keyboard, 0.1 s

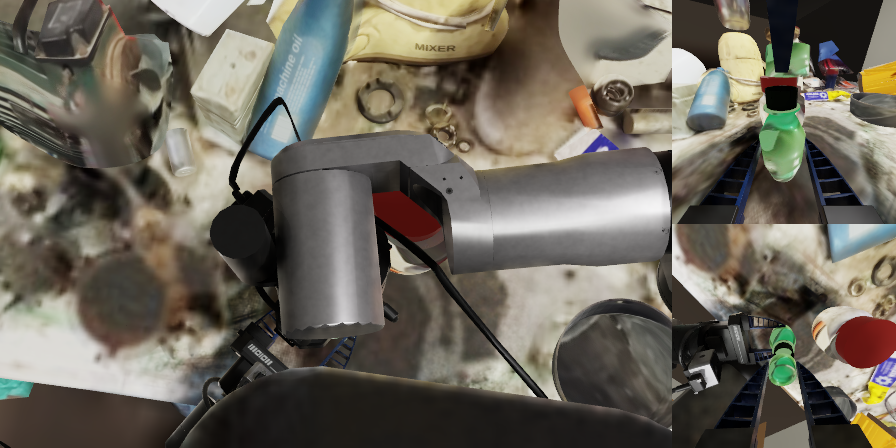R 1 771 105, 0 100 1, 67 -1 74, 40. L -7 879 106, 66 4 75, 75 0 -66, 57. Camera 928, 0 97 24, 100 0 0

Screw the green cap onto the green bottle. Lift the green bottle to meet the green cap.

R> a1 f2 w2 x11 L> x10
